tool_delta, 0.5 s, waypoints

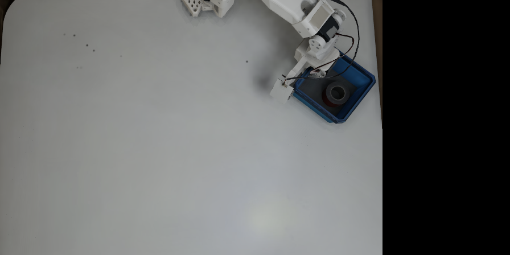R 227 681 222, 14 98 -12, -76 18 63, 2. Camera 713, -1 98 18, 100 1 0

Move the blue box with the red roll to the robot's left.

R500500503500500500515
